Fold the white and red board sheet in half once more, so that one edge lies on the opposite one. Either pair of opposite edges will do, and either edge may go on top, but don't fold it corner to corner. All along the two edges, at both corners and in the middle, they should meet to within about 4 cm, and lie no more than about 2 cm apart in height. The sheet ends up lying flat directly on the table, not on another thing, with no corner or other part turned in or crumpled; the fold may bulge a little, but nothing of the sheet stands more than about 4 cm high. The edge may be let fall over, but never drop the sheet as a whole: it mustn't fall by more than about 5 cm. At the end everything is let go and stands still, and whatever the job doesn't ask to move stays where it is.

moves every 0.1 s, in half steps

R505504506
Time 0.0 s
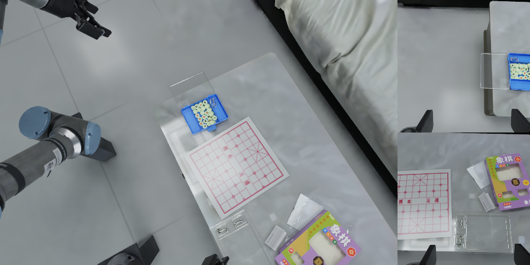C577 R524644203542588520548498412088 L436643365542588524550500413088

R520518523497500503500
R541542549495498509500
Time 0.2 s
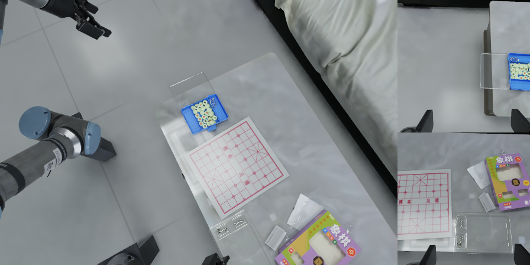C577 R525645204542589520548497412088 L436643365542588524550500413088

R569574579491498514500
R594610608487496521500
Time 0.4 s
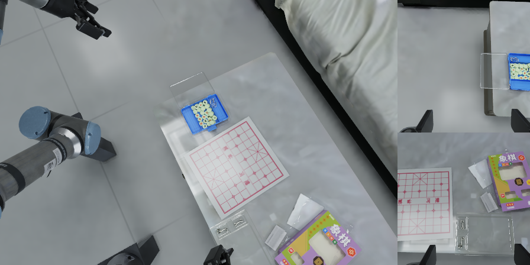C577 R528649208539590519548497412088 L436643365542588524550500413088

R614650629486496525500
R627692641482496530500
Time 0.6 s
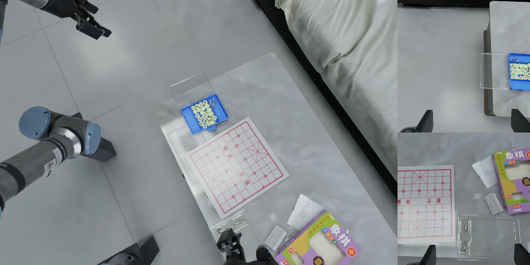C577 R535657216535592516549497413088 L436643365542588524550500413088

R601660610486498523500
R601690610485498527500
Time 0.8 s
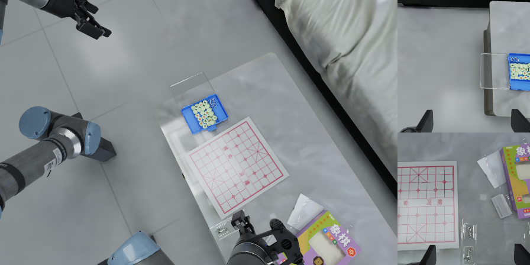C577 R542668224529595513550497413088 L436643365542588524550500413088

R601720606485498529500
R579682582488498524500
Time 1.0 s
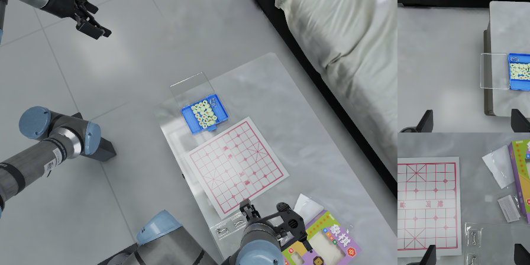C577 R548680230524597510550497414088 L436643365542588524550500413088

R579716582488498525500
R571742573487498527500
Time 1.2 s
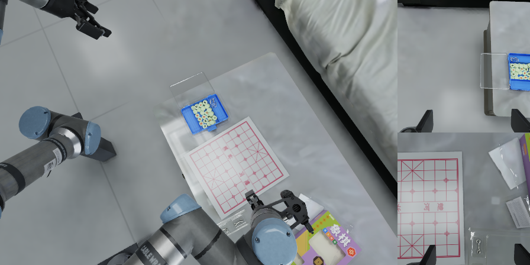C577 R552692235518598508551497414088 L436643365542588524550500413088

R554696555489498522500
R549718549488498524500
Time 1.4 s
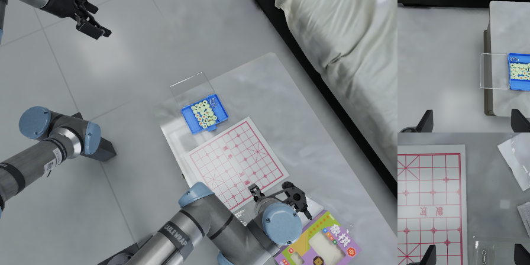C577 R556706239513599505551498414088 L436643365542588524550500413088

R540724538491498522500
R532728531491498522500
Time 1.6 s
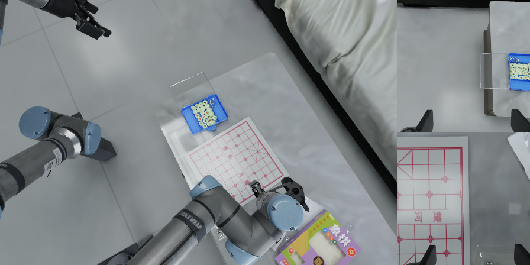C577 R559718241508600503552498414088 L436643365542588524550500413088

R524710522491498520500
R514666515493500517500
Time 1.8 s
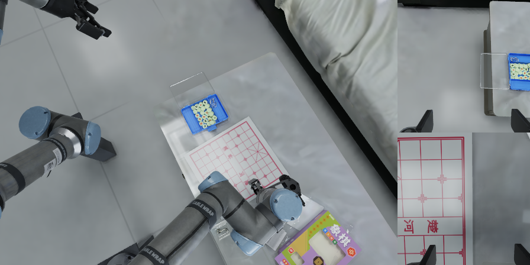C577 R560732243504600501552499415088 L436643365542588524550500413088

R508610509496500511500
R505566504498500508500
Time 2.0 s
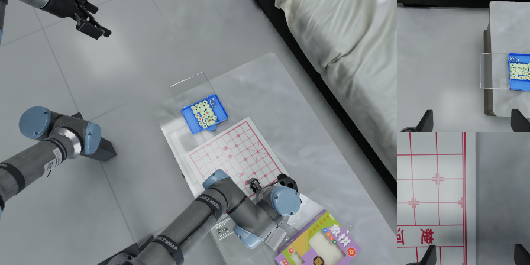C577 R561740243501600500552500415088 L436643365542588524550500413088

R503534503
R502516501
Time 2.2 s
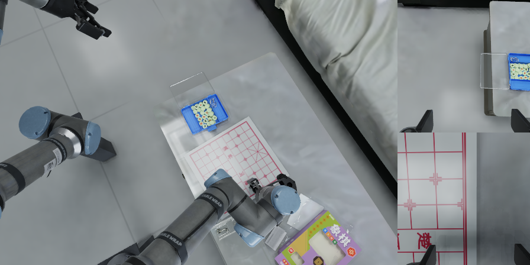C577 R561742243500600500552500415088 L436643365542588524550500413088

R502506501
hold
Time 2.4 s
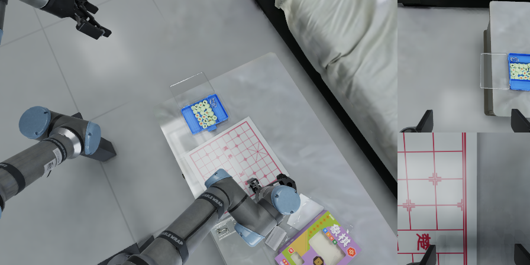C577 R561743243500600500552500415088 L436643365542588524550500413088

hold
hold
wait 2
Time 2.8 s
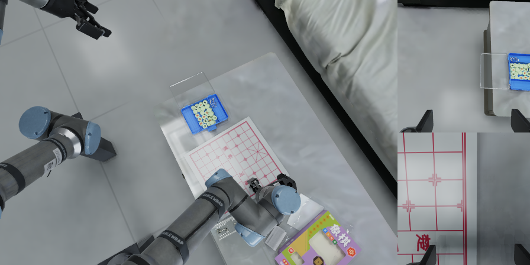C577 R561743243500600500552500415088 L436643365542588524550500413088

R500502500501500498460
R500504500501500498460
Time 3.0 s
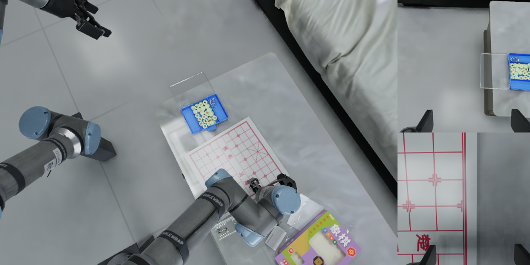C577 R561743243500600500552500415088 L436643365542588524550500413088

R497506501501500498460
R498508499
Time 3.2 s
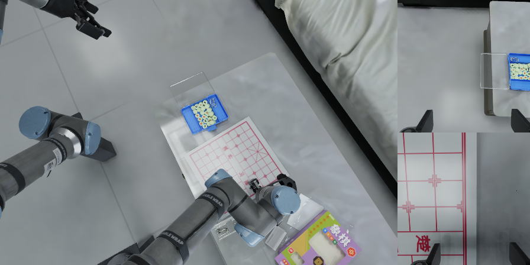C577 R561743243500600500552500415072 L436643365542588524550500413088

R497508501500500500461
R497510501500500500476
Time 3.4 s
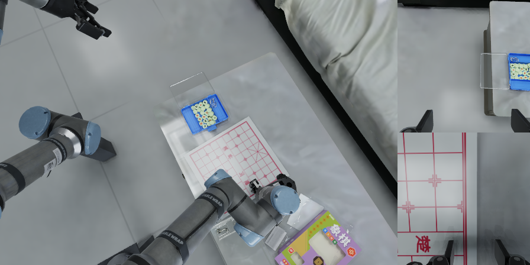C577 R561743244500600500552500415049 L436643365542588524550500413088

R497510501500500500490
R497510501500500500493
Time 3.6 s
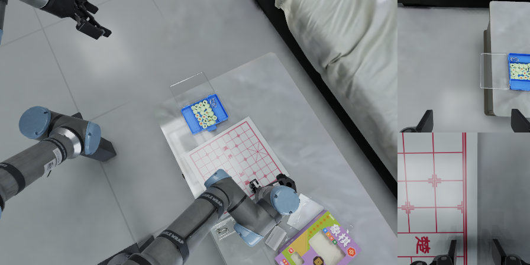C577 R561744244501600500552500415042 L436643365542588524550500413088

R497510501
R497510501
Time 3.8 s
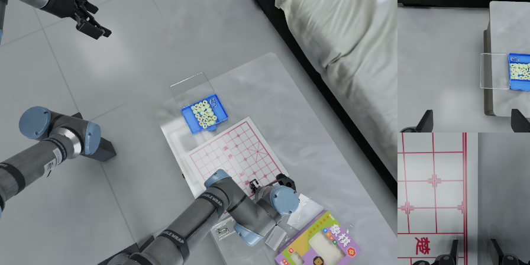C577 R561744244501600500552500415040 L436643365542588524550500413088

R497510501
R497510501
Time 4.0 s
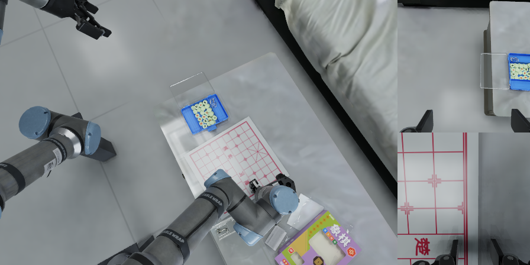C577 R561745244501600500552500415040 L436643365542588524550500413088

R498510499
R496510499
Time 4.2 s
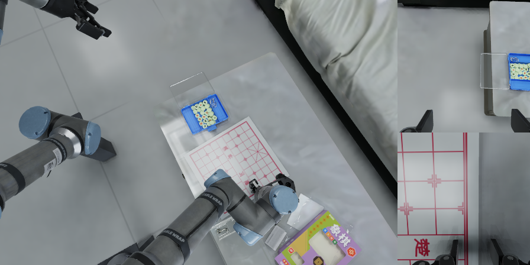C577 R561745244501600500552500415040 L436643365542588524550500413088

R496510499
R498510499
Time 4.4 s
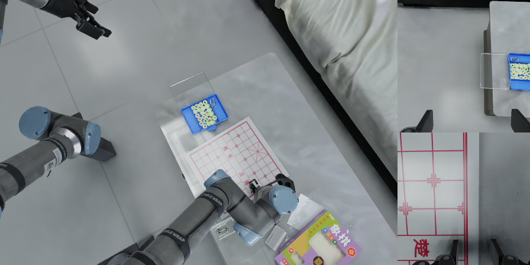C577 R561746244501600500552500415040 L436643365542588524550500413088

R498510499
R498510499
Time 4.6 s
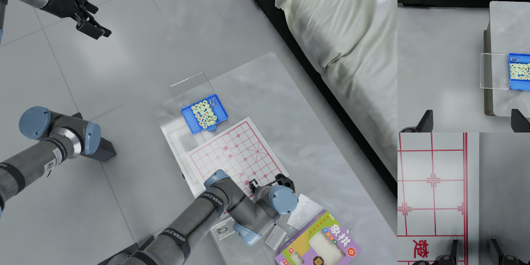C577 R561746244501600500552500415040 L436643365542588524550500413088

R498510499
R500500500
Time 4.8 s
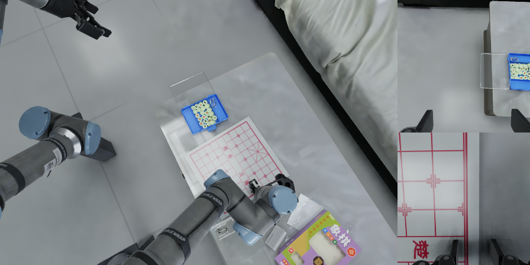C577 R561746244501600501552500415040 L436643365542588524550500413088

hold
hold
R498496499
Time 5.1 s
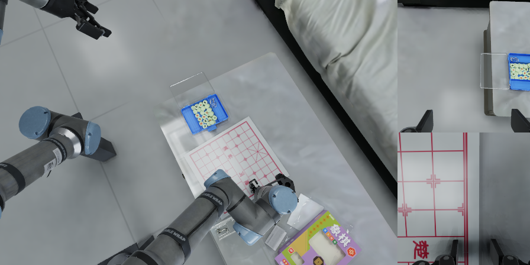C577 R561746244501600501552500415040 L436643365542588524550500413088

R498494499
R498496499
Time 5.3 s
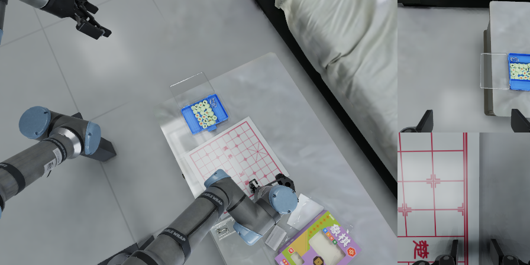C577 R561746244501600500552500415040 L436643365542588524550500413088

R498496499500500500460
R500496500500500500460
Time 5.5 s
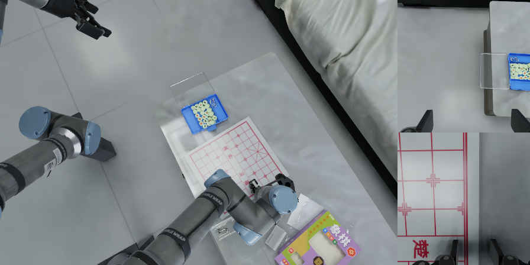C577 R561746244500600500552500415040 L436643365542588524550500413088

R500496500500500500460
hold
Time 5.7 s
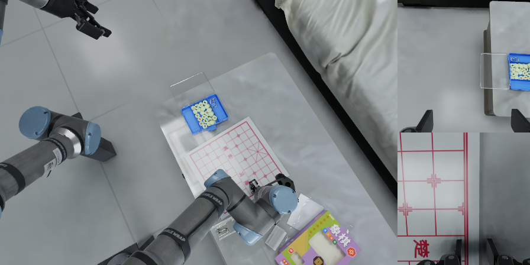C577 R561746244500600500552500415025 L436643365542588524550500413088

R500498500500500500468
R500500500500500500483
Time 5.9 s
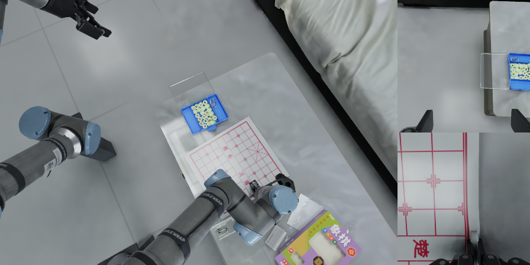C577 R561746244501600500552500415009 L436643365542588524550500413088

R500500500500500500492
R500500500500500500492
R500500500500500500492
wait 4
R500478500
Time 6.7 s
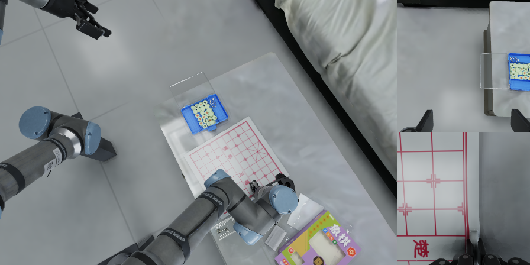C577 R561746244500600500552500415009 L436643365542588524550500413088

R499458502
R496424507
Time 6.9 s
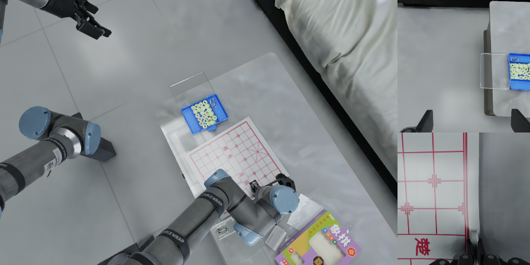C577 R561744244500600500552500415009 L436643365542588524550500413088

R492398512
R482374530
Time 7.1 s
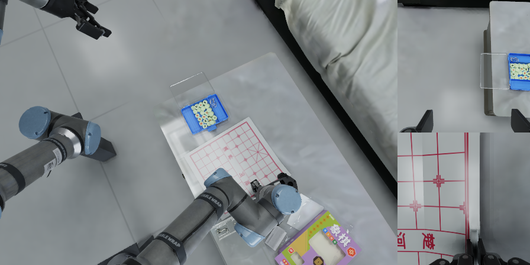C577 R561738244500600500552500415009 L436643365542588524550500413088

R473356544
R475384540
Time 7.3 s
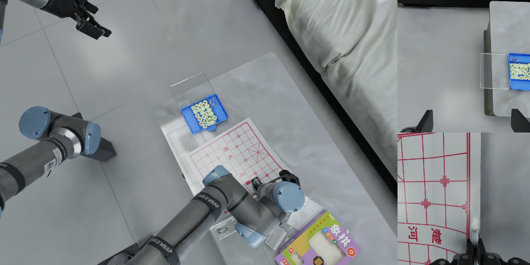C577 R560730247500600500552500415009 L436643365542588524550500413088

R480418529
R488452517
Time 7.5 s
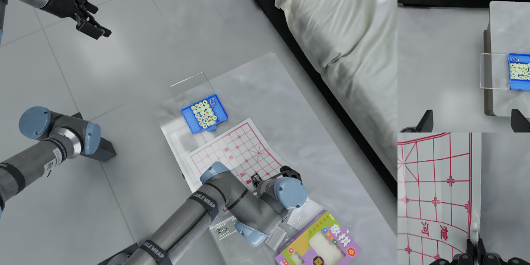C577 R558724249500600500552500415009 L436643365542588524550500413088

R493476508
R496490505
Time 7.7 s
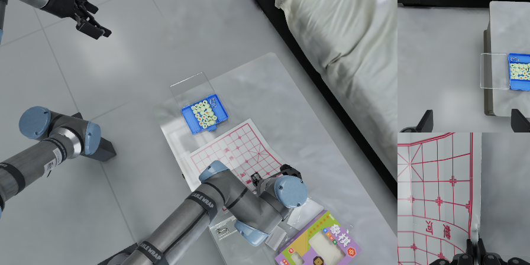C577 R558722250500600500552500415009 L436643365542588524550500413088

R499496502
hold
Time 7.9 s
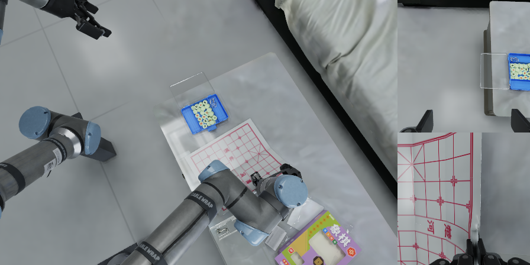C577 R557721250500600500552500415009 L436643365542588524550500413088

hold
R503504499
R503504499
R503504499
R501504498
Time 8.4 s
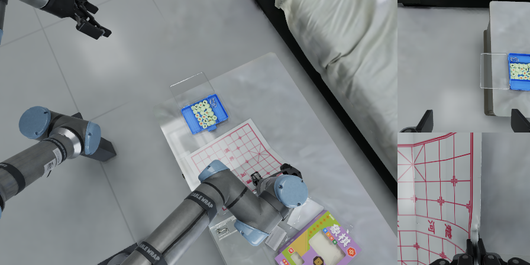C577 R558721250501600500552500415009 L436643365542588524550500413088

R501504498
hold
hold
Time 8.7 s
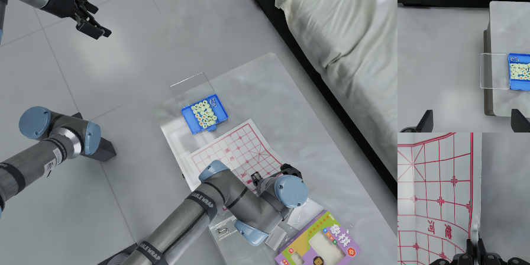C577 R558722250501600500552500415009 L436643365542588524550500413088

hold
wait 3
R487484521
